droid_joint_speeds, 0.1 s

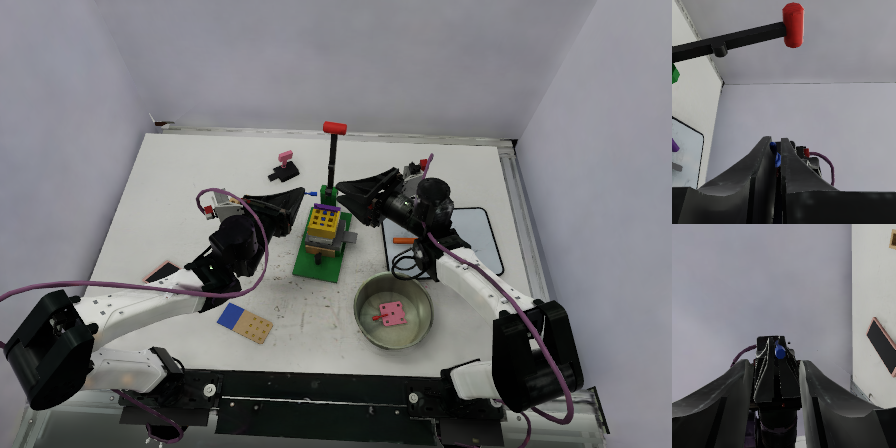R joints 19 79 47 27 -32 89, 343 -56 278, 62 78 -8, -7 -4 -100, 30. L joints -45 75 40 31 -29 -90, 338 42 276, 96 -27 -4, 3 -5 100, 4. Camera -152 -48 935, 54 1 -84, 3 -100 1

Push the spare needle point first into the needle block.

[0.00, 0.01, 0.03, -0.02, 0.01, -0.02, 0.66, -0.01, -0.01, 0.02, -0.06, -0.01, 0.00, 1.00]
